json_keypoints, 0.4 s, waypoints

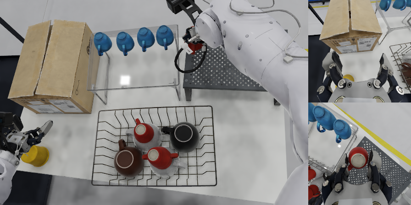R 642 -179 223, 49 32 -81, 56 -83 1, 55. L 381 318 183, 90 -9 -42, -10 -99 0, 106. Camera 155 -209 887, 36 19 -91, 6 -98 -18
{"right": {"points": [583.2, -218.0, 320.3, 620.4, -148.2, 222.6, 662.9, -210.5, 223.4]}, "left": {"points": [272.3, 328.6, 233.1, 374.4, 254.7, 183.2, 387.2, 380.4, 183.0]}}

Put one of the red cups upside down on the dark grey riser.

{"right": {"points": [611.4, -228.8, 279.2, 657.1, -171.3, 180.8, 684.1, -216.1, 181.1]}, "left": {"points": [272.2, 328.4, 232.1, 374.4, 254.3, 182.4, 387.2, 380.1, 182.0]}}
